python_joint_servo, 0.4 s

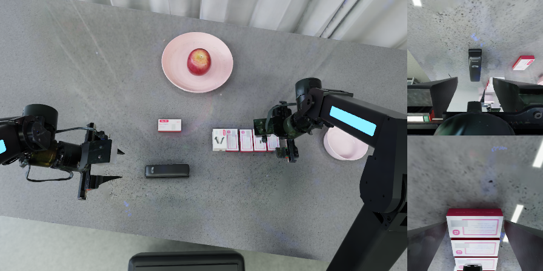R joints -4 129 79 -39 -11 -94, 388 -242 17, 0 20 -98, -100 -1 -1, 76. L joints 8 108 53 -41 44 101, 285 178 102, 2 -70 -72, 100 3 0, 56. Camera 150 7 715, 33 -6 -94, 0 -100 6
right.servo_j([-0.070, 2.247, 1.372, -0.680, -0.189, -1.646])
right.gripper.move(0.076)
left.servo_j([0.147, 1.887, 0.932, -0.715, 0.772, 1.755])
left.gripper.move(0.056)

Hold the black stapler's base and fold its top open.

right.servo_j([-0.059, 2.182, 1.371, -0.746, -0.201, -1.636])
right.gripper.move(0.078)
